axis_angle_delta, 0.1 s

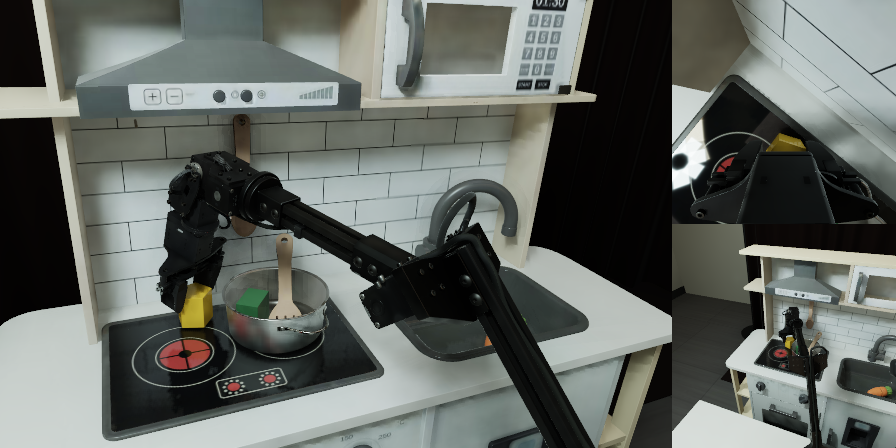R 446 208 42, 23 15 -96, 59 -81 2, 38. Camera -104 294 353, 83 -41 -38, -42 -90 4

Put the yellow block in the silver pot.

position: -0.1 -0.3 0.2; rotation: 0.75 0.50 -0.43 0.5; gripper: 0.0
